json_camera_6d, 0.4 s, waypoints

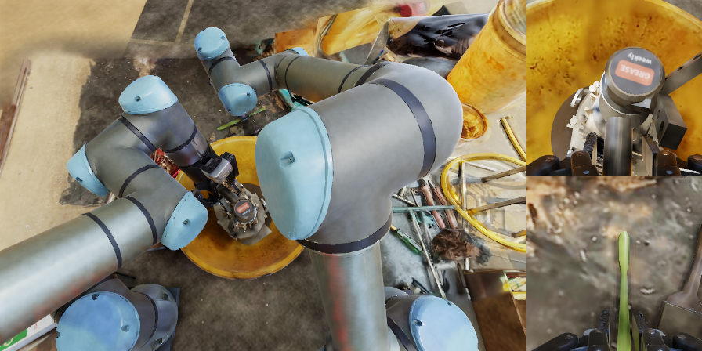R -73 -198 878, 14 31 94, 48 81 -34, 23. L -85 51 645, 33 57 75, -58 75 -32, 44. Camera 747, 0 -39 -92
{"right": {"position": [-0.073, -0.198, 0.878], "rotation": [0.867, -0.498, 0.032, 0.478, 0.810, -0.341], "gripper": 0.023}, "left": {"position": [-0.085, 0.051, 0.645], "rotation": [0.746, 0.330, -0.579, -0.579, 0.750, -0.319], "gripper": 0.044}}

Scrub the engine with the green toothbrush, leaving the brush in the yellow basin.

{"right": {"position": [-0.073, -0.196, 0.881], "rotation": [0.867, -0.497, 0.031, 0.477, 0.811, -0.339], "gripper": 0.023}, "left": {"position": [-0.086, 0.051, 0.645], "rotation": [0.745, 0.330, -0.579, -0.580, 0.751, -0.317], "gripper": 0.043}}
